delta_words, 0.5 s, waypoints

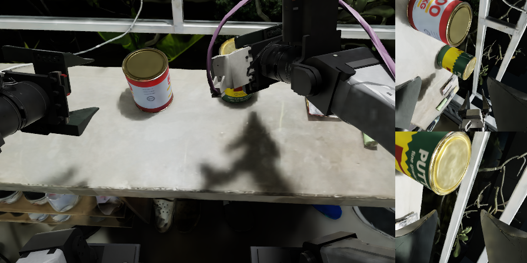R 135 375 408, -31 59 75, -22 -81 54, 55. L -202 345 291, 12 57 82, 8 -82 56, 87. Camera 586, -1 87 50, 100 1 0

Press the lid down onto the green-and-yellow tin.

R right 38 up 24 near 54 tipaway 2 tipleft 1 open 18 L left 1 near 1 tipleft 1 open 1
